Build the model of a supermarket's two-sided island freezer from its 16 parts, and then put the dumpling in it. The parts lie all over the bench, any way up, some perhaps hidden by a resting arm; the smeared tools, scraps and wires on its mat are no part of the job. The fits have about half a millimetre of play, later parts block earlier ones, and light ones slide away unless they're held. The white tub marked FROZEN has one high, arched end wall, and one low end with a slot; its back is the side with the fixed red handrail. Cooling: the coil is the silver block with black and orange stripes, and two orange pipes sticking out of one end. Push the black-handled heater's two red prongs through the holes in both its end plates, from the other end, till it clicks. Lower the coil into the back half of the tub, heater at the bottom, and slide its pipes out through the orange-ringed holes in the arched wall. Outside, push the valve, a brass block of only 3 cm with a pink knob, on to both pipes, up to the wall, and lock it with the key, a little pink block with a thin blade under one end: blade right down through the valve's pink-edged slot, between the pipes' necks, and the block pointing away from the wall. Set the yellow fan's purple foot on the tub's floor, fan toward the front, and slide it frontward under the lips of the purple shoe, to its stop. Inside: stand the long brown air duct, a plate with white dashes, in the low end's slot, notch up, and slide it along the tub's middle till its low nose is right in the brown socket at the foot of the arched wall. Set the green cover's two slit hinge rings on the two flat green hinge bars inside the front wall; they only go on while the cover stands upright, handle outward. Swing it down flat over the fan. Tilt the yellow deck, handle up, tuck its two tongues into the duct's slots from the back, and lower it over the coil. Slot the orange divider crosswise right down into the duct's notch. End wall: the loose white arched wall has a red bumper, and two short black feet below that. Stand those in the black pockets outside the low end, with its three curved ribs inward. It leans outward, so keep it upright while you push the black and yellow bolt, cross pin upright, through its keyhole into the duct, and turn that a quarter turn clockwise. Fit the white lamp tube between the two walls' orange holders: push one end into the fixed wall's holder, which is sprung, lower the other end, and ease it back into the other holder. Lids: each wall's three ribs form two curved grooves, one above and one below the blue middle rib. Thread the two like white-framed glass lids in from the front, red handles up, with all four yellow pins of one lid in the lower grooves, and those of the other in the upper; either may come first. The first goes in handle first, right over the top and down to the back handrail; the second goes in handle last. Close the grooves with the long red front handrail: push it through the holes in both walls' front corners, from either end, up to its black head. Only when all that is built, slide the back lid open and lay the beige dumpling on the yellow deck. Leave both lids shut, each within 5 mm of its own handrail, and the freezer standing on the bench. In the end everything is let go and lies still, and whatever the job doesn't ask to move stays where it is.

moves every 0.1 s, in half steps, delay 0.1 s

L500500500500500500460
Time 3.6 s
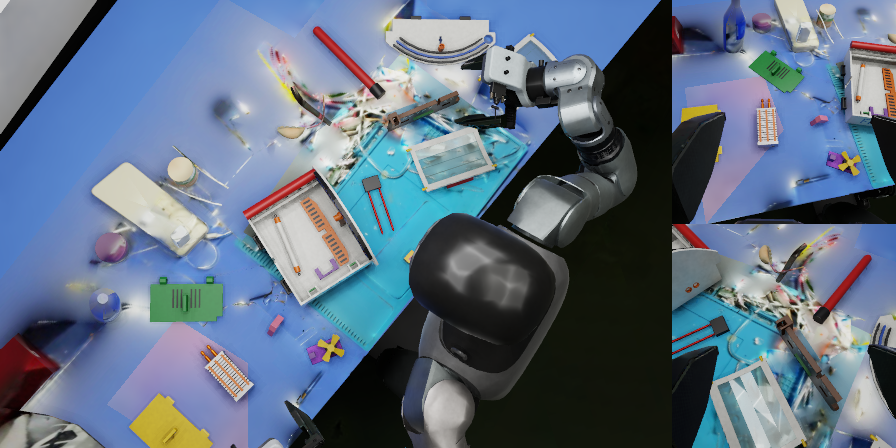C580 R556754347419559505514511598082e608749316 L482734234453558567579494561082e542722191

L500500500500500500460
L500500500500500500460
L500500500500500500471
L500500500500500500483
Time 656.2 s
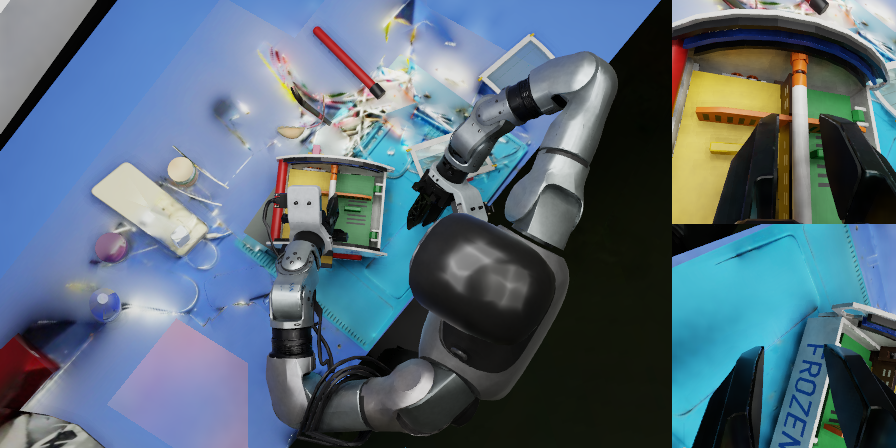C580 R541786306465573441420444478031e590722341 L506778319527559576595471490022e493749238

R504494528466560513500e532504486
R511494538470562513500e531500484
R519496547476562511500e531498484
R527496552483560511500e528496484
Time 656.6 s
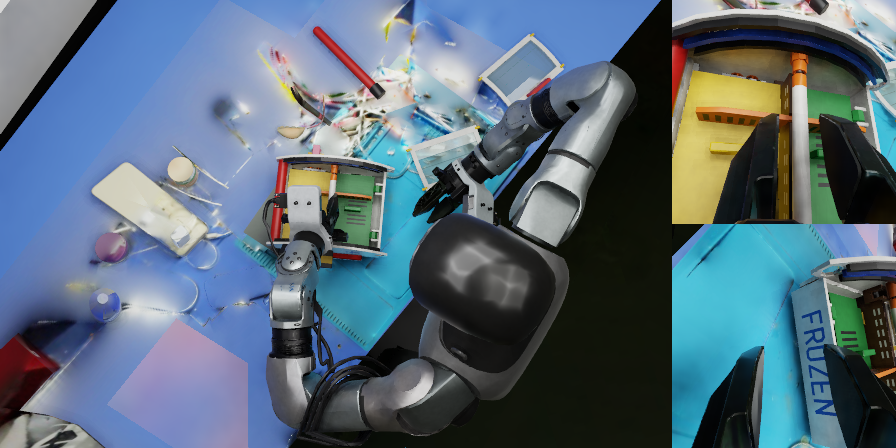C580 R545788310437556447425439526031e597723338 L506778319527559576595471490022e493749238

R535496556488558511500e528492484
R543496560494556509500e523490484
R550496560497554507500e523488484
R557492556499550506500e521486484
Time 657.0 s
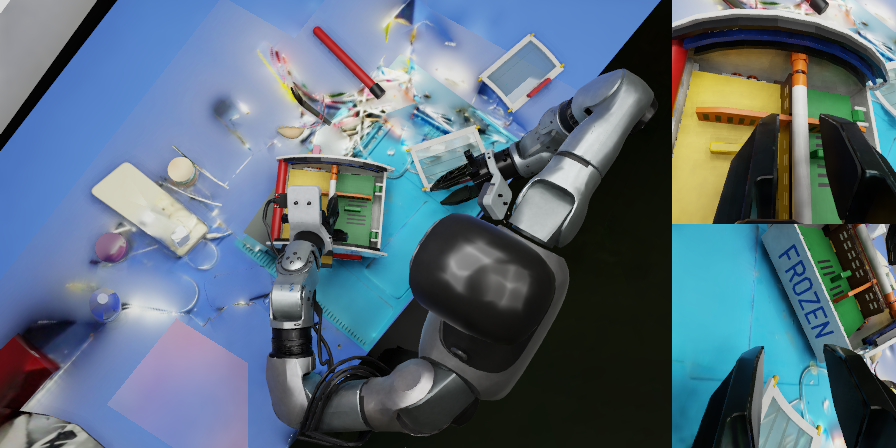C580 R552788319419549469442438553031e602722335 L506778319527559576595471490022e493749238

R560490554502546503500e517484486
R561488548504542502500e516484487
R560488544507538500500e514484488
R559486538507534500500e511486491
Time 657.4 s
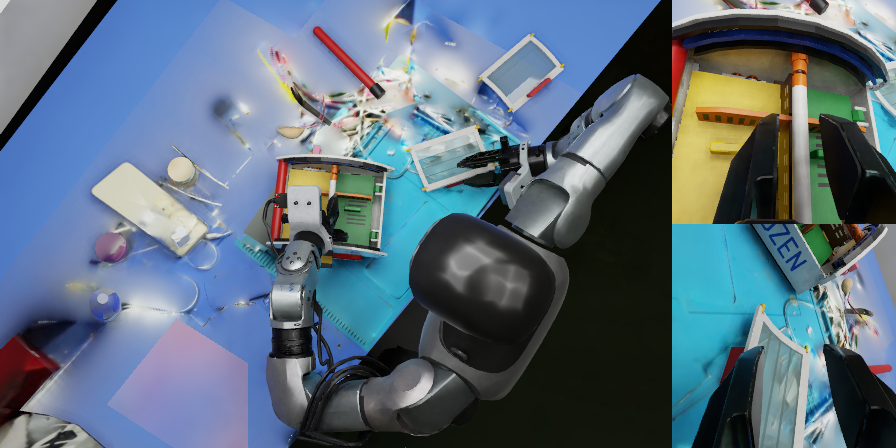C580 R563787327412548494461436566031e605720332 L506778319527559576595471490022e493749238

R554486531509528499500e509486492
R548488526508524497500e507488493
R542490520505520497500e506490494
R533492514503514498500e502492496
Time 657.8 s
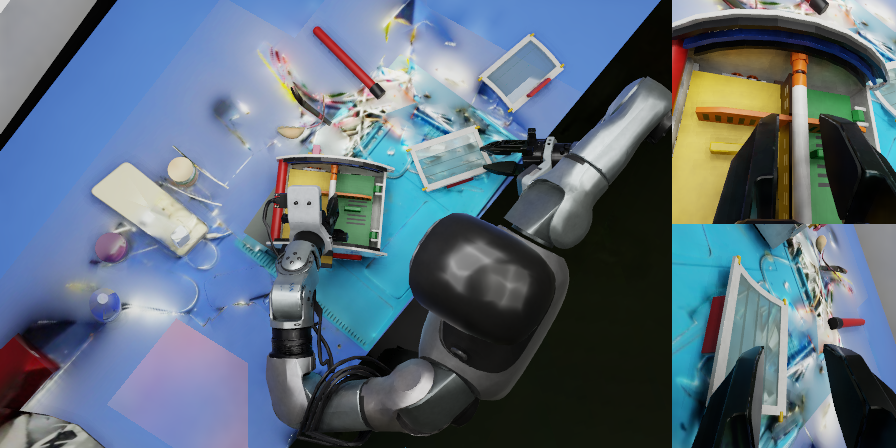C580 R571784333412547511472432567031e607718331 L506778319527559576595471490022e493749238

R526496507501510497500e502494499
R519500499499506496500e502496499
R516504494497504495500
R513504494497502495500
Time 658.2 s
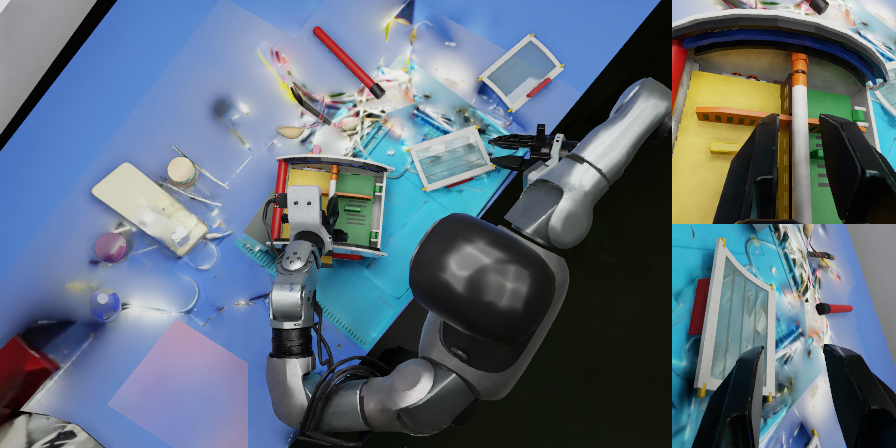C580 R574783335412546516476430567031e607717330 L506778319527559576595471490022e493749238

R510504493497502495500
R512504492495502496500
R512504492495502496500
R512504492495502496500
R512504492497502495500
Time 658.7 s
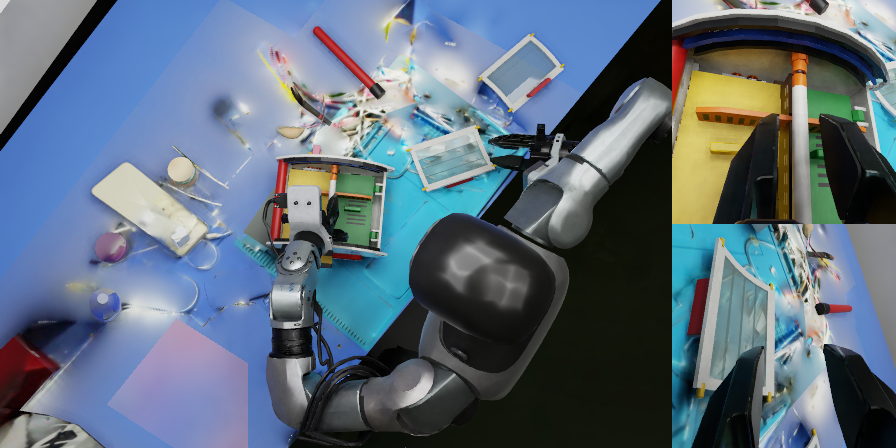C580 R574783335412546516476430567031e607717330 L506778319527559576595471490022e493749238

R512504492497502495500
R512504492497502495500
R512504492497502495500
R512504492495502496500
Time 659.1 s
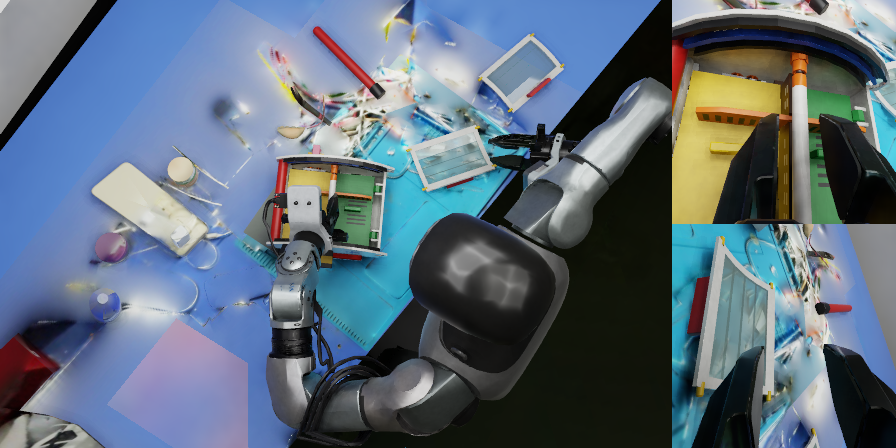C580 R574783335413546516476429566031e607717330 L506778319527559576595471490022e493749238

R513504494495502496500
R513504494495502496500
R512504492497502495500
R517512486500514493500
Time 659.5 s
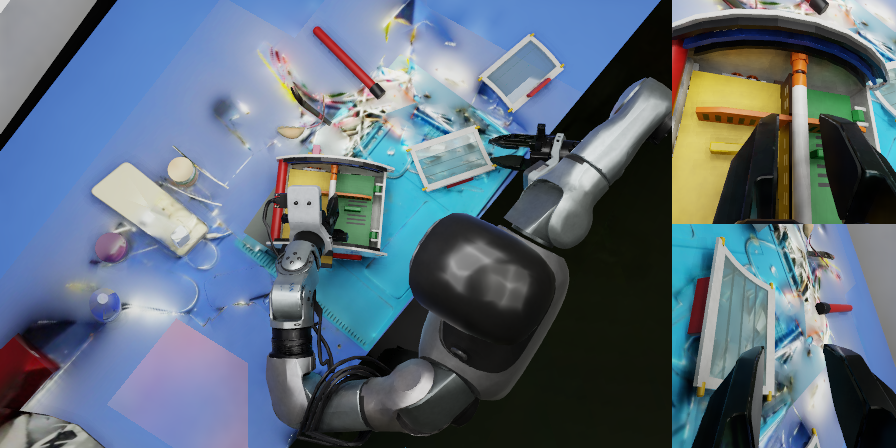C580 R574783335413546516476430567031e608717330 L506778319527559576595471490022e493749238

R524522482505526489500
R522522483503528491500
R523524480507526488500
R523524477506526487500
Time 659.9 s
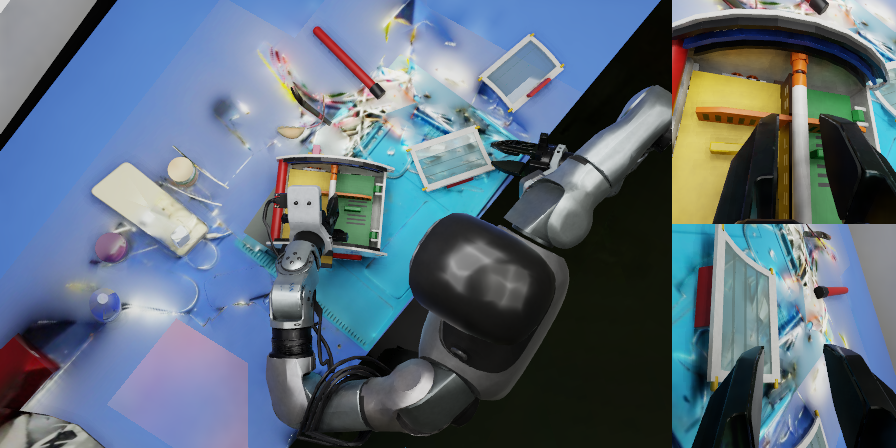C580 R575785334416546529482427566031e610719328 L506778319527559576595471490022e493749238

R522524476506526487500
R521522477507524486500
R519522475507522486500
R519520475507520486500
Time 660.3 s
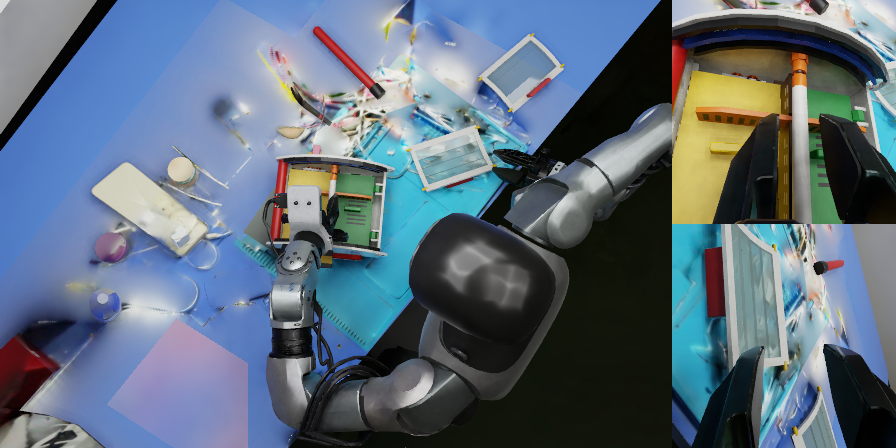C580 R576788331423547544489423563031e614723323 L506778319527559576595471490022e493749238

R518518476506516487500
R513516477504514488496
R511514476502512489500
R507512474502510489500
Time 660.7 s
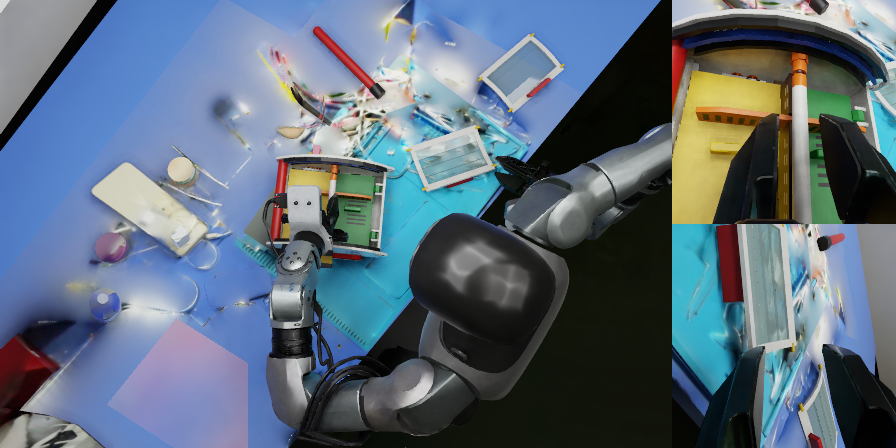C580 R578791330432548555491419559029e617727318 L506778319527559576595471490022e493749238

R505510475502508489500
R506510477502508492500
R504508478502506492500
R504508478500504493500
